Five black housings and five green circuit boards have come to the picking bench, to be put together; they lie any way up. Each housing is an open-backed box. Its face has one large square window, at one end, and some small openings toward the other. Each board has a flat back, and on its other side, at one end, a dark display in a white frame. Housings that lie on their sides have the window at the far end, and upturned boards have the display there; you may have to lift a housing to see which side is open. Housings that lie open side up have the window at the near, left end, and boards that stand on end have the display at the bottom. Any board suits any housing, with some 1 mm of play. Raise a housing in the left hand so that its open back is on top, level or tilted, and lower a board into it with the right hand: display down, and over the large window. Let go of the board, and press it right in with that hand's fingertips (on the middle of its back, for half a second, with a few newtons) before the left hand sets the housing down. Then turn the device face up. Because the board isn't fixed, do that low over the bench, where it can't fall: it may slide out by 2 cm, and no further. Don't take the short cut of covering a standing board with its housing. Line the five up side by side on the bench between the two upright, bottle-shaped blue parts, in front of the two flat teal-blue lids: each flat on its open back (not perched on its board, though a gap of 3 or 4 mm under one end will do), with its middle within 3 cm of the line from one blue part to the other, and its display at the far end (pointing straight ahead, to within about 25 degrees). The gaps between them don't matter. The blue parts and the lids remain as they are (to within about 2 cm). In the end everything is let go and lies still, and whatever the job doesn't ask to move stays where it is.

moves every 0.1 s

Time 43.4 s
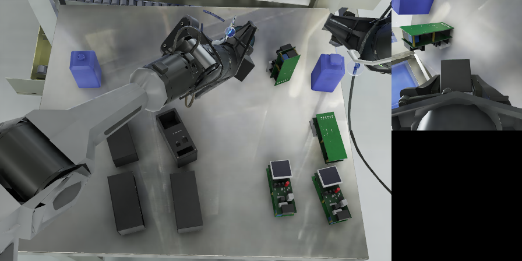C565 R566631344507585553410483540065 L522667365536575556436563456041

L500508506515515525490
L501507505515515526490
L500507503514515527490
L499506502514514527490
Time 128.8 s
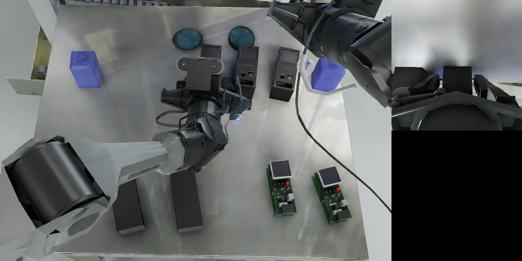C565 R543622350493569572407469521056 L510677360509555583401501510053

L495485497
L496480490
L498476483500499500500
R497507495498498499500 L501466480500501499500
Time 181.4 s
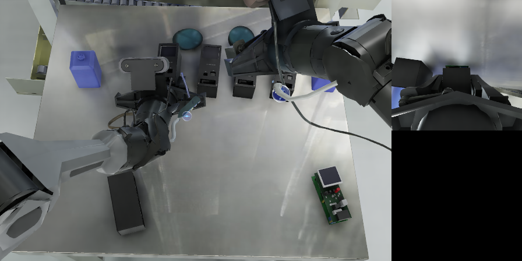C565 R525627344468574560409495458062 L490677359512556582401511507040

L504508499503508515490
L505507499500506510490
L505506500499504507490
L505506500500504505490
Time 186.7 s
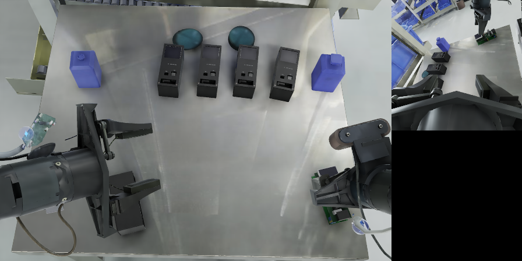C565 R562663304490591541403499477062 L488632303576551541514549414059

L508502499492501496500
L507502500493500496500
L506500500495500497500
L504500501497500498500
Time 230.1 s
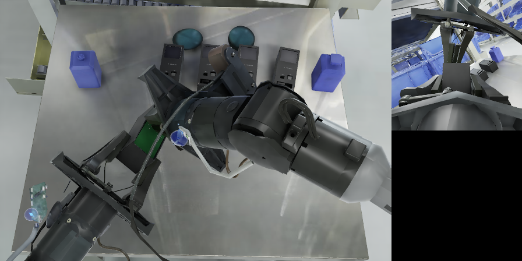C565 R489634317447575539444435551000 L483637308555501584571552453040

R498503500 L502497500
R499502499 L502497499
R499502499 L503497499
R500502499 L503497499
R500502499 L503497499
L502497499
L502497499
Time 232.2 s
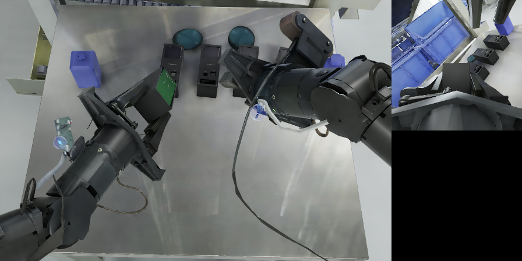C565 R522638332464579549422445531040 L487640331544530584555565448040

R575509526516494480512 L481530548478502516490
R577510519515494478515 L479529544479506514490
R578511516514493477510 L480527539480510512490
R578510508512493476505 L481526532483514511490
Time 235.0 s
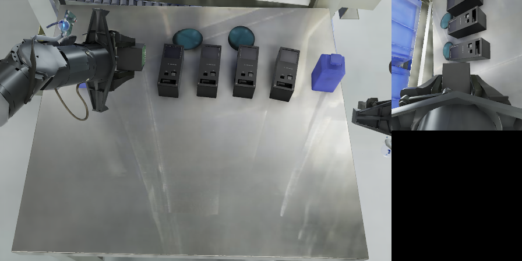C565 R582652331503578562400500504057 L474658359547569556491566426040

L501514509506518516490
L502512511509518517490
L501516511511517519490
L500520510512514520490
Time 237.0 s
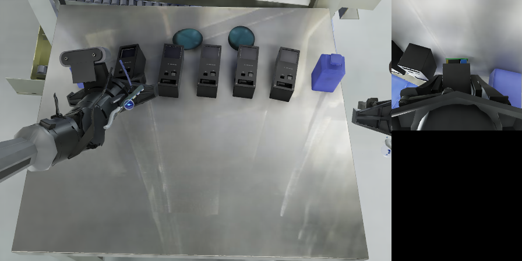C565 R582652331503578562400500504057 L471672357518560578403524504040

L502509507516506521490
L504508506515506520490
L505509505511505516490
L506509504507504514490
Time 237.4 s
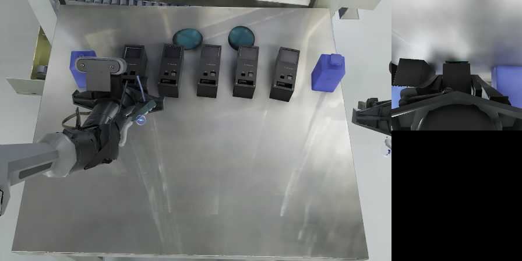C565 R582652331503578562400500504057 L472675358513554583401506511040

L506506504504503509490
L506506504501502506490
L505505503500502504490
L505505503500503504490
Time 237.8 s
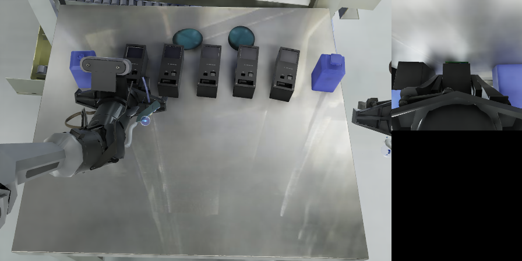C565 R582652331503578562400500504057 L473675359510554584401502511040

L504505502501503504490
L504505502501503504490
L504505502501503503490
L504505502501503503490
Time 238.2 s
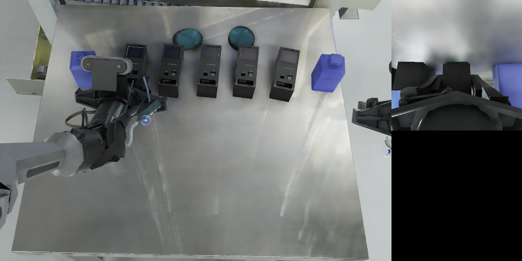C565 R582652331503578562400500504057 L473675359510554583401502511040

L503505501501502503490
L503505501501502503490
L501502501501501501490
L499500501500500500490
L499500501500500500514
L500501501500500501512
L501501500501501501511
L499497503503501502500
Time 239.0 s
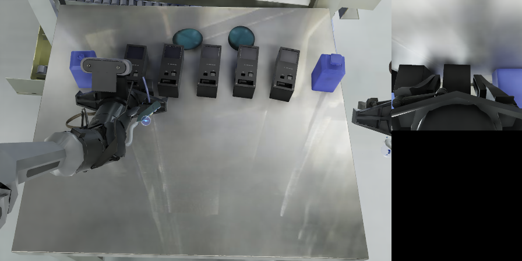C565 R582652331503578562400500504057 L473677358510557582401504510051

L500496504504501502500
L500496504504501502500
L498494501503500501500
L497492497
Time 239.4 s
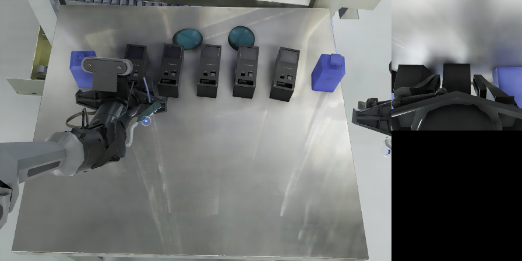C565 R582652331503578562400500504057 L473676358510556582401502511051

L497487489500499500500
L496479483499498500500
L501469479498500499500
L505464477498503499500
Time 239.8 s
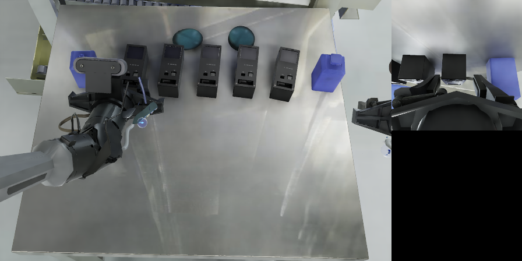C565 R582652331503578562400500504057 L471669354508556583400503508051

L512457482500510497500
L517452486502515494500
L511455491501518491500
L503459495500519490500
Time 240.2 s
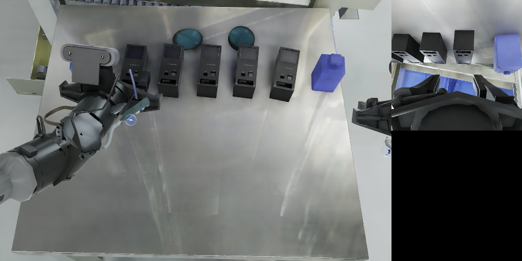C565 R582652331503578562400500504057 L473655350522553582403509521051

L484475490494514494500
L472488484489510497500
L477498485489505499500
L464507479485498503500
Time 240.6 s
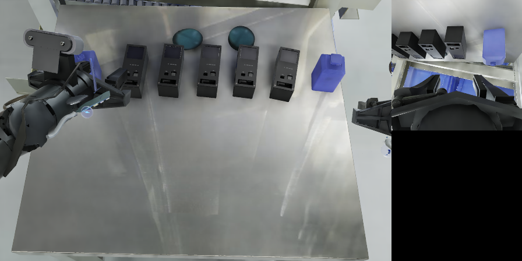C565 R582652331503578562400500504057 L464650347531558575405513529051

L448511475483493507500
L432511471482486510500
L427511469482482511500
L437507473486481509500
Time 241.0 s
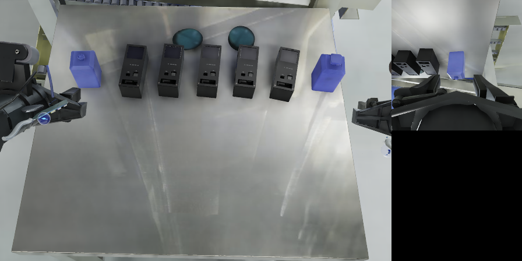C565 R582652331503578562400500504057 L443653338513573567401505513051

L448503477490482507500
L470500487495489503500
L486501494497494500500
L497502498498498499500
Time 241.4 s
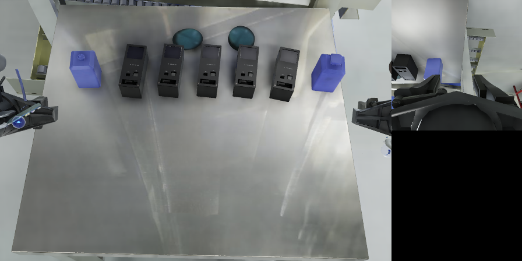C565 R582652331503578562400500504057 L432652334501577564400500501051

L500503500
L501503500
L501504500
L501503500
L501503500
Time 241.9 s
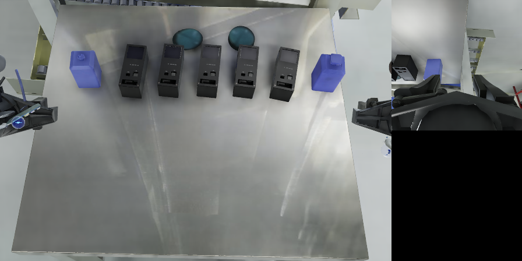C565 R582652331503578562400500504057 L432652334501577564400500501051

L501502501
L501502501
hold
hold
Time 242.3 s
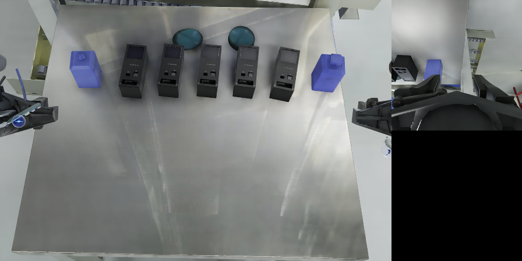C565 R582652331503578562400500504057 L432653334501578563400500501051

hold
hold
hold
hold
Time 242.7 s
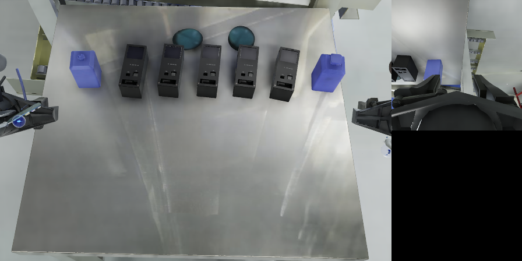C565 R582652331503578562400500504057 L432653334501578563400501501051

hold
hold
hold
hold
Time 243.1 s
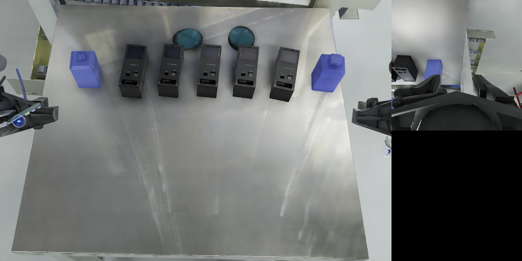C565 R582652331503578562400500504057 L432653334501578563400501501051

hold
hold
hold
hold
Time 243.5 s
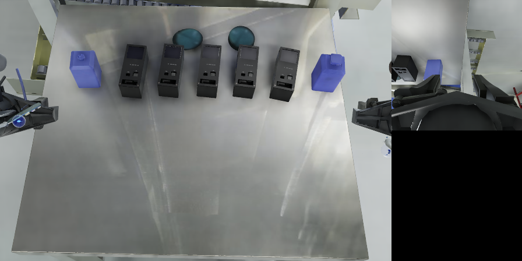C565 R582652331503578562400500504057 L432653334501578563400501501051

done
